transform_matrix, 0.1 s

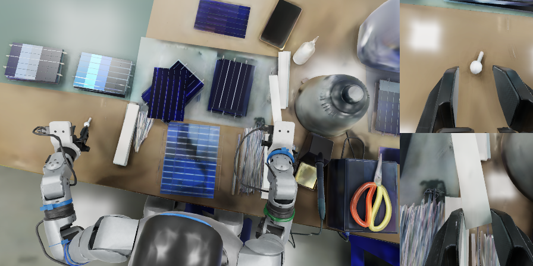R 301 -199 54, 69 -7 -72, 7 -98 16, 25. L 210 369 50, 74 14 -66, 19 -98 0, 32. Camera 141 1 864, 15 3 -99, 19 -98 0
right matrix: 0.724 0.072 0.686 0.301 0.164 -0.984 -0.071 -0.199 0.670 0.164 -0.724 0.054; gripper: 0.025
left matrix: 0.649 0.191 0.736 0.210 0.129 -0.981 0.142 0.369 0.750 0.003 -0.662 0.050; gripper: 0.032

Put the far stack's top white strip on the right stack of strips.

right matrix: 0.753 0.018 0.657 0.262 0.105 -0.990 -0.092 -0.195 0.649 0.138 -0.748 0.054; gripper: 0.015
left matrix: 0.649 0.191 0.736 0.210 0.129 -0.982 0.142 0.369 0.750 0.003 -0.662 0.050; gripper: 0.033
